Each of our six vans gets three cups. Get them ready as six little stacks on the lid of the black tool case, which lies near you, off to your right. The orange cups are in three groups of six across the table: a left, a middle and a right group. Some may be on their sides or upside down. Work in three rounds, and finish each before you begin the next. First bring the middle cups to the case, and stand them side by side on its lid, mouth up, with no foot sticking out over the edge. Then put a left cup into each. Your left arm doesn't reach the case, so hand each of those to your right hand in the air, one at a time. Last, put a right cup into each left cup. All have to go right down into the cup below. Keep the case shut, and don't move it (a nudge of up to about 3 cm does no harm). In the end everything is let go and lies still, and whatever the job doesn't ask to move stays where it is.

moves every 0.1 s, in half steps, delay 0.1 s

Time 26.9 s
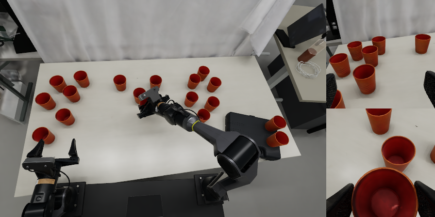C564 R504682342459572556581502558067 L419670292492520598599508507100

R675470498500542500490
R675472496498546500490
R677472494498548500490
R677474492498552498490
R677474490498554498490
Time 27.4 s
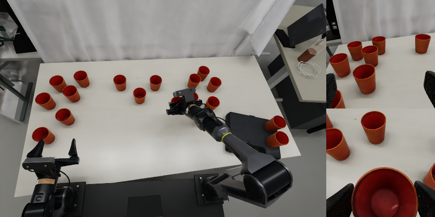C564 R541676343479572566596502528067 L419670292492520598599508507100

R677476488498558498490
R677478484498558498490
R678482480498560498490
R678484478498562498490
R678488476500562498490
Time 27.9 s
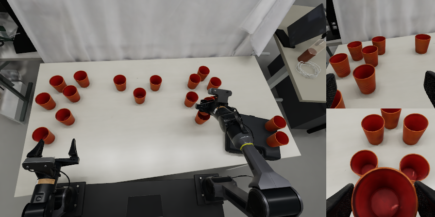C564 R578672341509573568599502485067 L419670292492520598599508507100

R678488474500562498490
R676486474500560498490
R676486474500560498490
R676490474500558498490
R676494472500554498490
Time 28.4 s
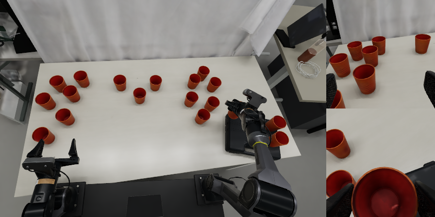C564 R616671336538572558582502443067 L419670292492520598599508507100

R668506473500548498490
R660516475500544496490
R611534485502530496490
R567548494502516496490
R530532502
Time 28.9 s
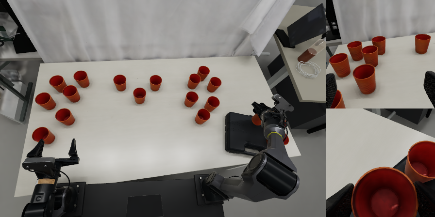C564 R644678331554572544562501422067 L419670292492520598599508507100

R510516503
R504502498
R504500498
R502500496
R502500496
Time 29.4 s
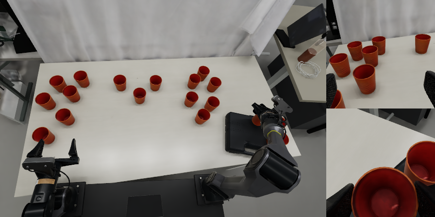C564 R645679331554571544562501422067 L419670292492520598599508507100

hold
hold
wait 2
R502512500
R502526502500500502490
R502536502
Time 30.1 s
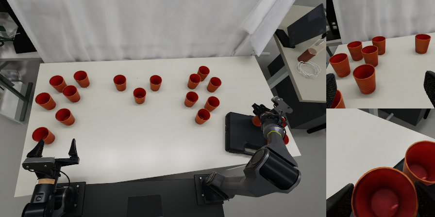C564 R645680331555571544563500422067 L419670292492520598599508507100

R500538502
R500530500
R500524500
R500514500
R500508500
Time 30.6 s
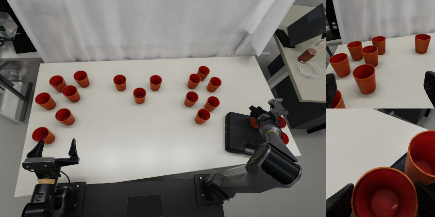C564 R645686331554572544562501422067 L419670292492520598599508507100

R502504500498500502514
R500504500498500502510
R502504500498500502507
hold
hold
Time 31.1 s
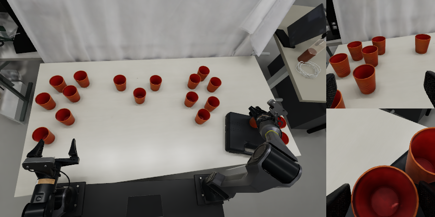C564 R645687331553572544563501422076 L419670292492520598599508507100

hold
R500466500500502498500
R500436498
R460412503500492498500
R417402513500478500500
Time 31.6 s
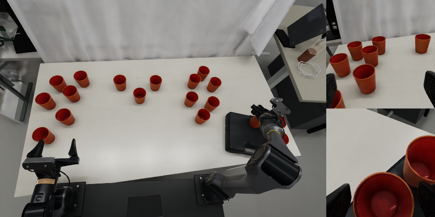C564 R645679331554572544562501422076 L419670292492520598599508507100

R370432523498462502500
R346462530498454502500
R334494529498448502500
R330514525496446504500
R332520523496444502500
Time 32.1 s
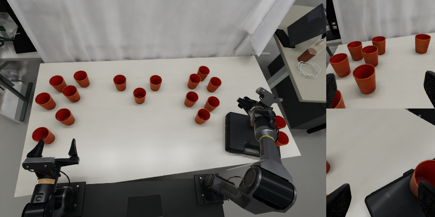C564 R615670338537573558584502445076 L419670292492520598599508507100

R332518523498442500500
R332518523502442500507
R330514523504440500507
R330514523504440500508
R330512521504442500505
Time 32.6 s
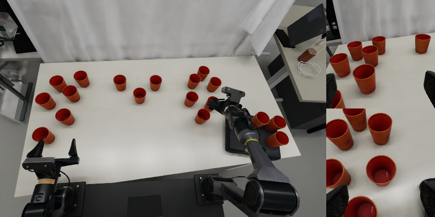C564 R580674343510573567599501484085 L419670292492520598599508507100

R330516519502444500505
R331520517502444500500
R331514517504446500500
R331508517504448502500
R331506517506452502500
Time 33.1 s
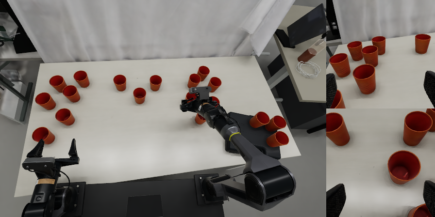C564 R545678347483574566597501524089 L419670292492520598599508507100

R331506515506454502500
R331508515506458502500
R331508515504460500500
R340516521504466502500
R352524526504470502500
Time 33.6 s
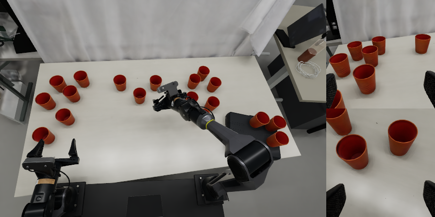C564 R510681351464572559586501552089 L419670292492520598599508507100

R392534531502480502500
R426538533502490502500
R460522521
R479506511
R488494501
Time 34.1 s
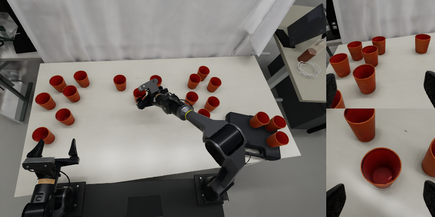C564 R497689356459573555581502558089 L419670292492520598599508507100

R488490499
R490492499
R490492499
R492494499
R496496500
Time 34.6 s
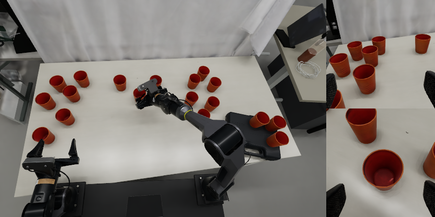C564 R495688356459572556581501559089 L419670292492520598599508507100

hold
hold
hold
R489516515
R478534531
R471548538
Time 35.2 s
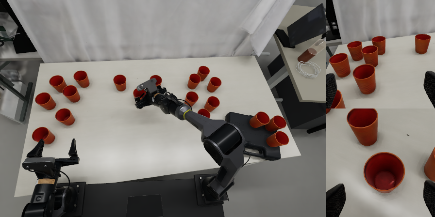C564 R494690358458571556581501559089 L419670292492520598599508507100

R471554538
R476548534
R478542531
R484530523
R489524517
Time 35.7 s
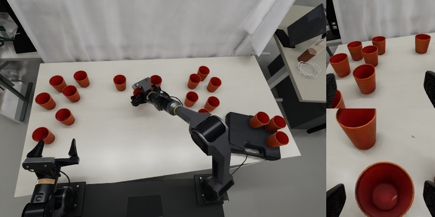C564 R488700365458572556581501559089 L419670292492520598599508507100

R493514510
R498508506
R500504502
hold
R500504500500500500460
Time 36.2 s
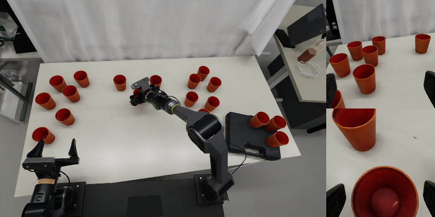C564 R488701366458572556581501559089 L419670292492520598599508507100

R500504502500500500460
R502502500500500500460
R502502500500500500460
R502504500500500500460
R502502500500500500460
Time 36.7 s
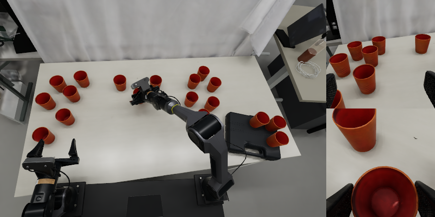C564 R487701366458571556581501559068 L419670292492520598599508507100

R513472491
R521440481
R567420464498508500490
R607410453498514500490
R646428450498522500490
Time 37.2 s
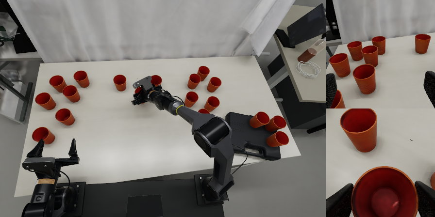C564 R495690361459571557582501557068 L419670292492520598599508507100

R662446449498524498490
R668460449498528498490
R668466449498530498490
R668470451500534498490
R670474449500536498490
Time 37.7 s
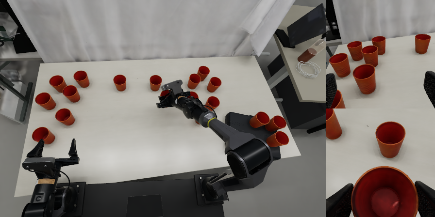C564 R529680352471571564592501539068 L419670292492520598599508507100

R672478447498540500490
R672478447498542500490
R668478443496546500490
R666480441496550500490
R666482439496554500490
